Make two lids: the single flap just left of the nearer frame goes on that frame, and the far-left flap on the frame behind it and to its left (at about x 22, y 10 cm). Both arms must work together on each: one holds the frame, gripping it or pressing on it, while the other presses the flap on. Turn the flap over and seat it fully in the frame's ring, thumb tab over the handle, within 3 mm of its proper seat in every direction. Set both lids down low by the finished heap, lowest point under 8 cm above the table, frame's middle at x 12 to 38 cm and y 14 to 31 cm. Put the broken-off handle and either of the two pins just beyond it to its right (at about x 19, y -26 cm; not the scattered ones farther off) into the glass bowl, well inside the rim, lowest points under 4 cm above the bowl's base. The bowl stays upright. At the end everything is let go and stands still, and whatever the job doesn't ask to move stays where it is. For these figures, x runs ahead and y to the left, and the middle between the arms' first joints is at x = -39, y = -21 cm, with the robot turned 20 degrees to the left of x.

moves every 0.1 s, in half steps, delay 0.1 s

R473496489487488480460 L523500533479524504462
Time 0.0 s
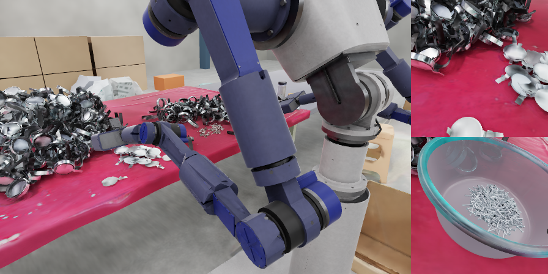C522 R587593585445539574568470567082e693572477 L424578441442534574578499562082e519563320

R440488479475476463460 L549508561455550509462
R427480479473472459460 L556506568447558512475
R433486479472472458468 L551506565447556512491
R426492475468470453481 L547512567447556512495
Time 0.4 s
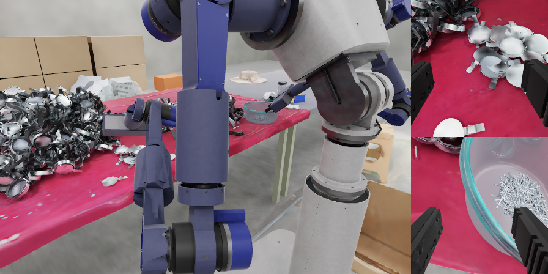C522 R577594581450567555548468582034e684575500 L435579453466555576594517530048e484567320

R417494474465466450491 L543516566447556512500
R410514473463464446500 L546524568449556511500
R405532472463464443500 L546528571450556512500
R410548469464466445500 L545538570451554511500
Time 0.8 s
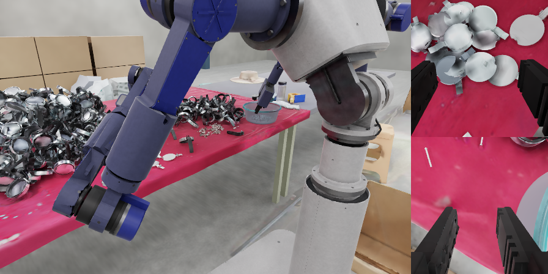C522 R561598574473594522514481597022e652574531 L446584468491580560594527479044e446568349

R409554470463466446500 L546546571451554511500
R445530483478480470500 L547556569450556512500
R480498497496494495500 L549562568449556511500
R499496502 L549564568449554511500
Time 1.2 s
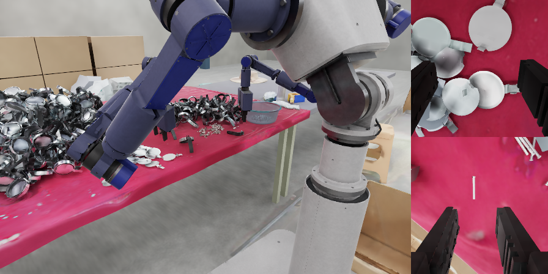C522 R547607569500600499492501600021e623564542 L457595483502596527572518433044e435562386

L549564568450554509500
L527542536471530505500
L505518506495504504500
L498514493
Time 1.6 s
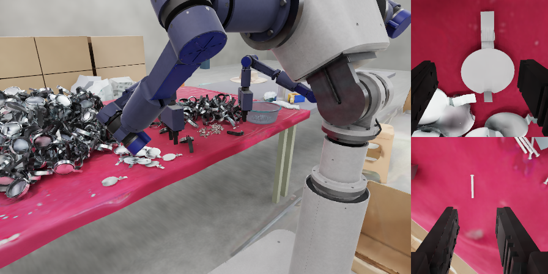C522 R547607569501600500493500600021e623564542 L465605495501600502548501412044e440554413

L498510493
L496506492
L498506493
L498506493
L498506493
L498504496
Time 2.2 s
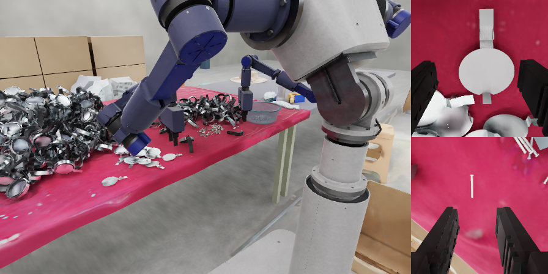C522 R547607570500600500492500600021e623564542 L465606494500600502548501412044e440554413

L498502496
hold
hold
hold
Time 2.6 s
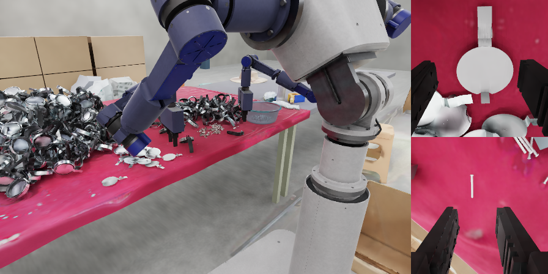C522 R547607570500600500492500600021e623565541 L465606494500600501549501413044e440555412

R496544492 L481536483498498499528
R494588485 L463572466498498499528
R497564488 L474562475500498500516
R501528496 L493544489
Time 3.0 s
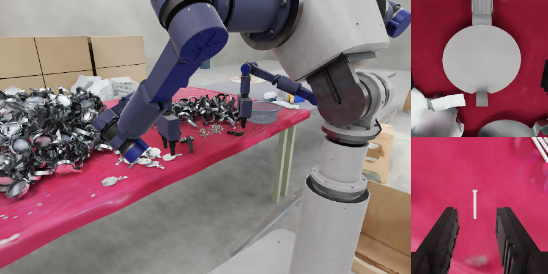C522 R547617568500600500492500600021e625567539 L460615489501600500550500414071e439557407

R500510500 L501524498
L500510500
hold
hold
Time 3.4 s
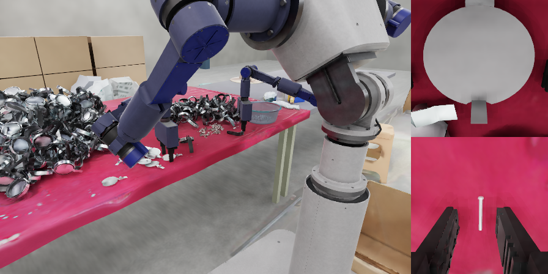C522 R547619568500600500492500600021e625567538 L459620489500600501551500414072e439559404

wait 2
R500502500
R500506503
R500504503
R500502500
R500506500
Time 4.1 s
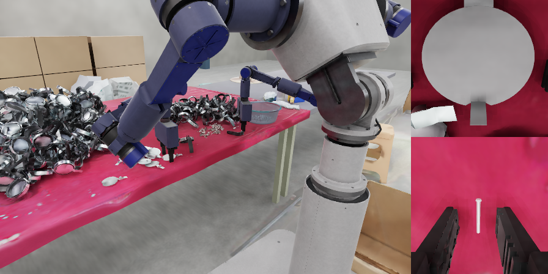C522 R547619568500600500492500600021e625567538 L460620489500600501551500414072e439559404

R500508500
R500500500
R500500500
hold
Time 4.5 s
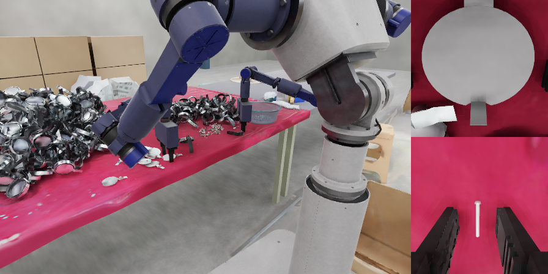C522 R546620568500600500492500600021e625568537 L460620489500600501551500414072e439559404

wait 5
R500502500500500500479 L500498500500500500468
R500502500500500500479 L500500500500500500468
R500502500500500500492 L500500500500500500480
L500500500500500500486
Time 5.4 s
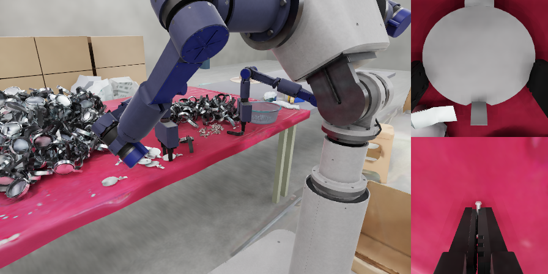C522 R547620568500600500492500600001e625567538 L460620489500600501551500414055e439558405

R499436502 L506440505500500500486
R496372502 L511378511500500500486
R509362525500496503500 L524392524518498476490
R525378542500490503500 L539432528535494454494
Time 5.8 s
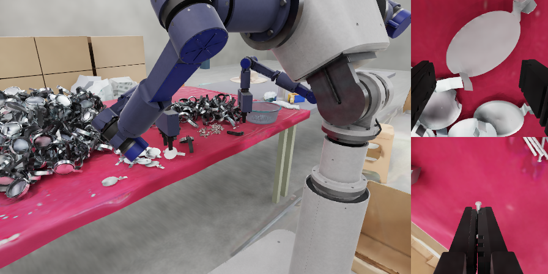C522 R547605568501600500491500600001e624564542 L462605491504600503550501414045e439557406

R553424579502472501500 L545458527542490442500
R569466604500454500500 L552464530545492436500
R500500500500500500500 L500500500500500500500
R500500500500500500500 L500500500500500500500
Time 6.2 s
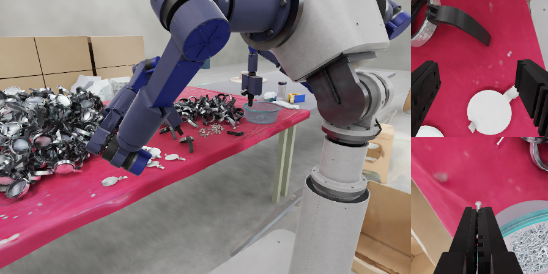C522 R556591582500600500474500597001e628557554 L470597495536589527555503417041e440564394

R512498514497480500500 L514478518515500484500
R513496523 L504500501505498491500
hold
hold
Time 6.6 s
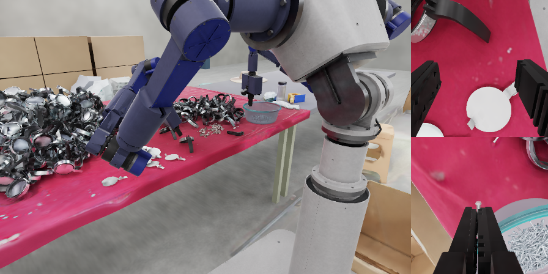C522 R556591583500600499470500596001e629556554 L470595496539587530555504417041e440564394

hold
R508498509 L497510490496526515531
R517496518501496498500 L493520482493552532531
R545496560501476498500 L488520483492558537519
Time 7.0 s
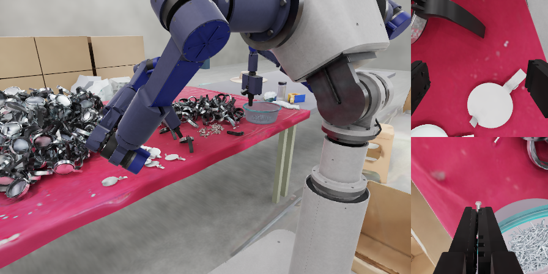C522 R557591584500600499469501595001e630555555 L471597495536590524542507410061e438562396

R570498599500460500500 L486520482493556535500
R578512611500454500500e580452554 L486520482493556535500
R580526610501452498500e576454546 L489518481493558535500
R553576569501474498500 L489518481494556534500
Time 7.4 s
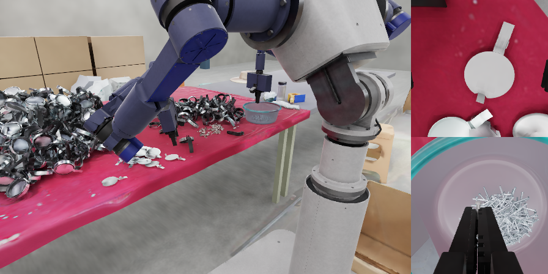C522 R571592603500600500441500581001e641550563 L468602491517598507497507400071e435555405

R524620528 L488518483493552532500
R508606506 L490516490497528518500
R503578500 L495516496499506504500
R501538498 L497510498
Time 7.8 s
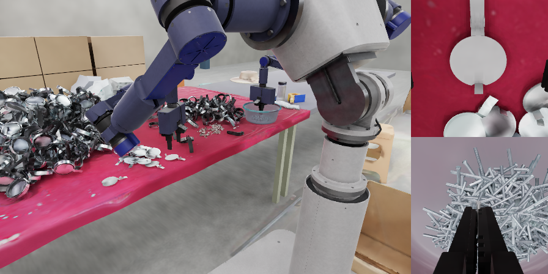C522 R577612610501600499436501577001e647551562 L467605488500600501468501405071e435552409

R501510498
hold
hold
R500500500500500500540 L488538506
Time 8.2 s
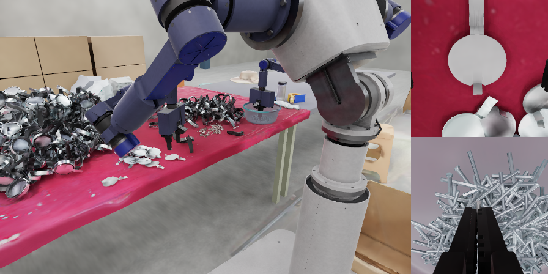C522 R576615610500600500436500577001e647552561 L467606488500600501468501405071e435553409

R500498500500500500540 L476574512
R500452503500502500528 L485564506
R499408504500502500511 L500540503
R499396504 L502522501
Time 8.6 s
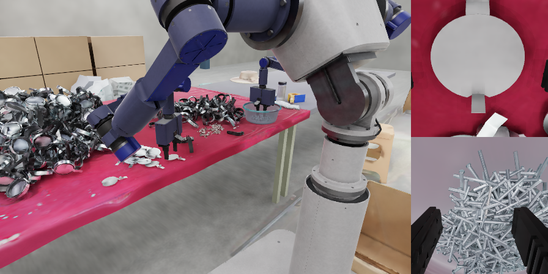C522 R577609609501600499436501577040e647551562 L463617490500600501468501405071e436554407

R500398503 L500512500
R500442503 L500504500
R499482502
hold
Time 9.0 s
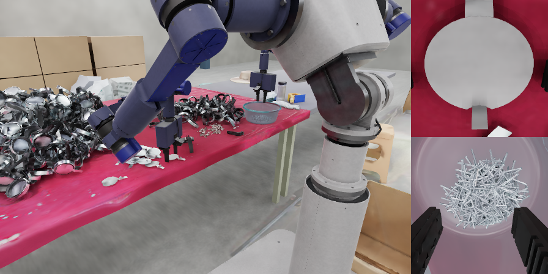C522 R576592611500600500436500577040e646546566 L463620490500600501468501405071e437555407

hold
R465492453487500517534 L500500500500500500468
R429484405470498535534 L500500500500500500468
R416478392465498539521 L500500500500500500480
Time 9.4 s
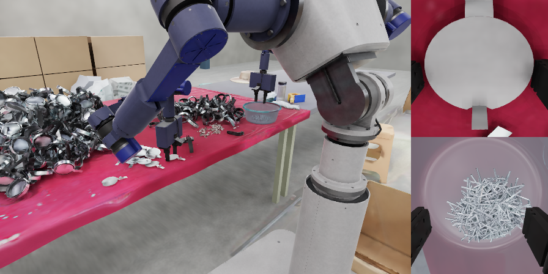C522 R571592604492599493436500577061e646548564 L463620490500600501468501405057e436555407

R420474398468500538505 L500500500500500500486
R418474396467498540500 L505442504501500498486
R419474395465498539500 L508382506501500498486
R421472396465500539500 L517398518506486476490
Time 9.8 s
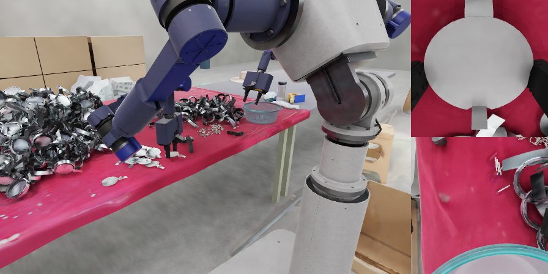C522 R554586581464588468435501576074e642558555 L464612489500600500468500405055e436555407

R421474396467500540500 L528438522510474455490
R421474399467498540500 L534462521511466440490
R423472397467498540500 L537468524513462434490
R421474399465498539500 L542470527514462433490
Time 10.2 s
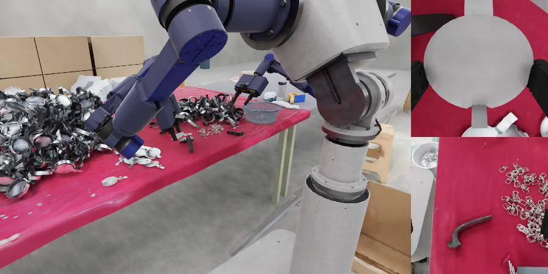C522 R536580560441563449435501576074e636568541 L471597495534593512490516402055e436556404

R420478398465498539500 L548468532514462430490
R417480398467500536500 L547472531513462431490
R415484394470500532500 L547470531514460430490
R413488397472498529500 L545470530514462430490
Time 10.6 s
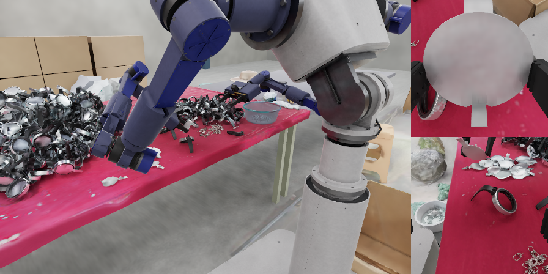C522 R519576538428531437434500575074e627576522 L480590502569563536529522407055e444567393

R412492402474498528500 L545470530514462430490
R419494412480500523500 L545470530512462429490
R429496422484500518500 L545472530512462429490
R443498443491500508500 L528486516508478461490
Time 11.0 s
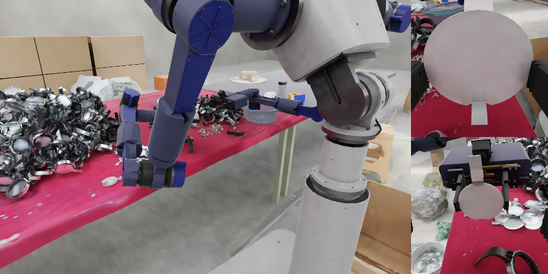C522 R501574519425506434433500575074e617577507 L488583509576518562562506422055e462577384

R452498458 L509500502502496491490
R474498478
R492496494
hold
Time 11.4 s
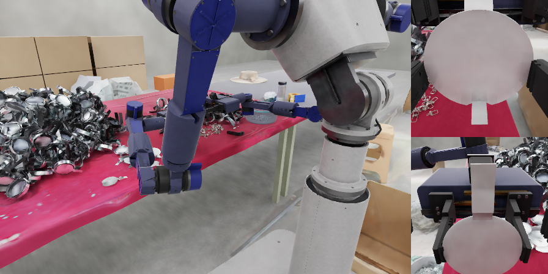C522 R493574510425502433433500575074e612576501 L491582510574508567567500426055e471580381

hold
R496488499502500501460
R491478495502500501460
R494484498500500500460
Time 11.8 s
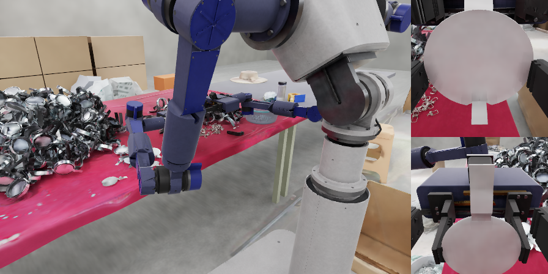C522 R493573511425503433433500575053e612576501 L491582510574508567567500426055e471580381

R498496499500500500460
R500500500500500500469
R500500500500500500485
R500500500500500500490
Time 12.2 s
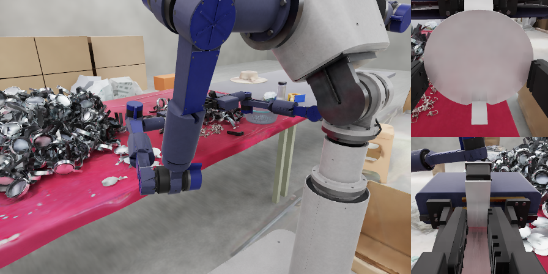C522 R492572510425503434434501575011e611576501 L491582510574508566567501425055e471580381

R500500500500500500490
R500500500500500500490 L500500500500500500514
L500500500500500500512
L466498472493494502506
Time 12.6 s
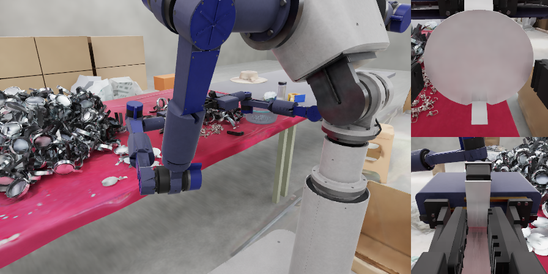C522 R492572510425503434434500575011e611576501 L491582510574508566567501425063e470580380

L432498445489490504500
R529502525 L448504462477476513500
R558502550 L479506488463460519500
R566506559 L494508495461458521500
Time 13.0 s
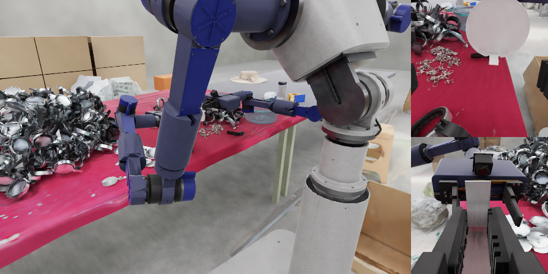C522 R496572513426503433433500574011e613576503 L481582503563522574577495436066e468580371

R563508556 L494508498464462520500
R552514548515494487490 L492508501463462522500
R541518539532486474490 L489506501461460521500
R538518539539484469490 L490508503460456522500
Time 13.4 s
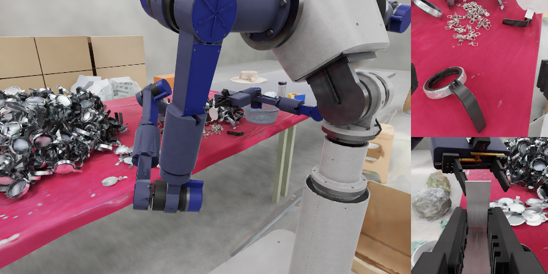C522 R508574524428513431431500572011e620577512 L479584503534553578593491465066e473581369

R541522542539484469490 L491510505456454524500
R543524543539484469490 L500526513479448517500
R543526543539484469490 L507544518501442511500
R543524543538484471490 L523570513514444505500
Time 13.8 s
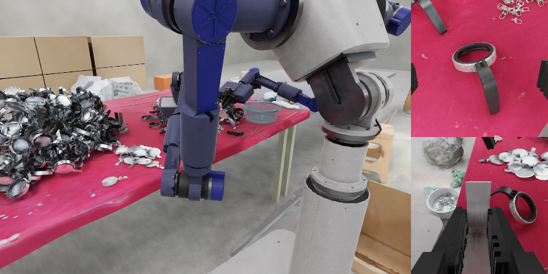C522 R517579533444547432422498563011e622571530 L477588505497570571600500505066e487582379

R543524543538486471490 L523574516524446506500
R541526545539486469490 L522548504515470504500
R544526544537484468490 L511514499
R523514526521490483490 L498500499
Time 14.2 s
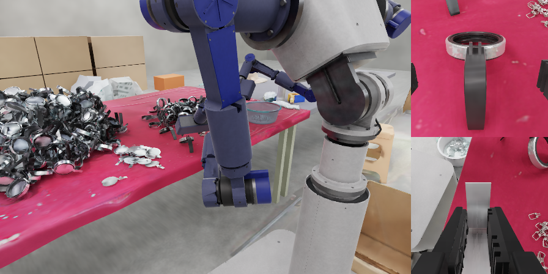C522 R526584542465575444415500553011e622564542 L482600508474562574594499534066e509581371

R505502506505498496490
hold
hold
hold
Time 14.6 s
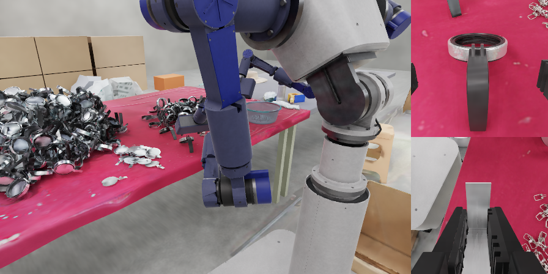C522 R528585544470580448414500550011e621561546 L482600508474562574594499534066e509581371

hold
L491526508500500500472
L483554515500498500472
L487550520500498500484
L495532526501500498495
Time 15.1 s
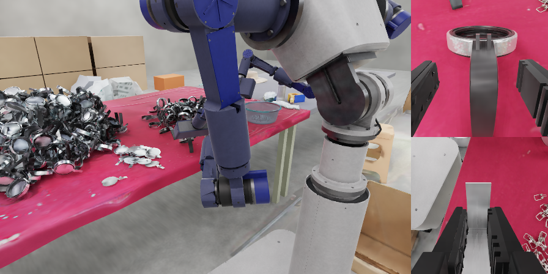C522 R528585544470580448414500550011e621561546 L480607510473562574594499534042e508581371

L497514518
L498502503
L500500500
hold
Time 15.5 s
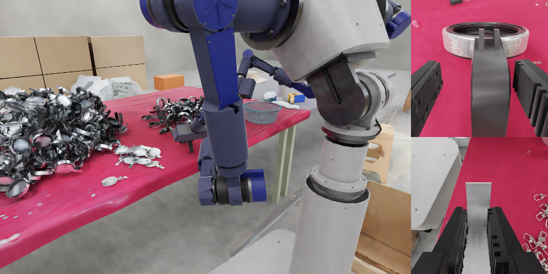C522 R528585544470580448414500550011e621561546 L478609512473562574594500534039e506581372

L500500500500500500461
R499498502 L500500500498500499461
R500500500 L500500500498500499475
L500498500500498500483
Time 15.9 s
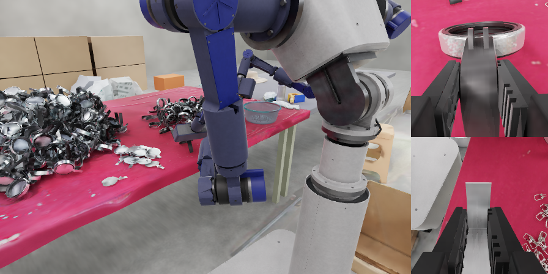C522 R528585544470580448414501550011e620560546 L479609512474562574594499534018e505581373

R458516485 L502488501499522502483
R418532469 L502476504499544502483
R405536462 L494480505502552501490
R408536465 L498494506502558501490
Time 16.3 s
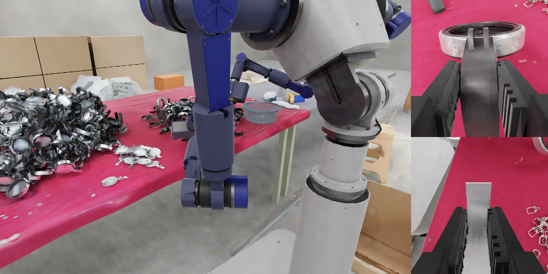C522 R518590540470580448414501551011e614559543 L480607513489562578599499514018e493582372

R410536466499502502490 L493500502500556500490
R410536466 L492502504500554500490
R410538466 L492502504499552502490
R413538466500500497490 L495498504498550499490
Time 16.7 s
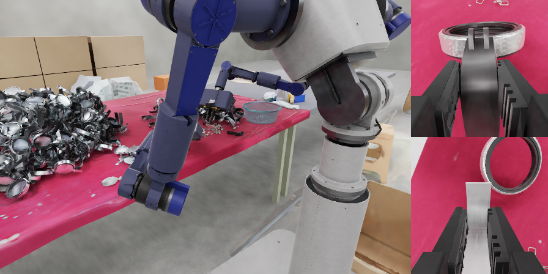C522 R498599533469580448414501551011e600555538 L481607513523562575596500471018e462578372

R448522475 L492506504500534500490
R483508482 L491518505500520500490
R498506493 L500514503498510499490
hold
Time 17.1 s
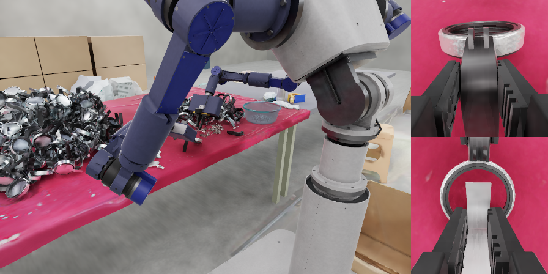C522 R489603529471580448414502551011e591550534 L480609514539562568586501450018e446571377

hold
hold
R483490482497502498490
R467482464492502497490
R465488460494498498490
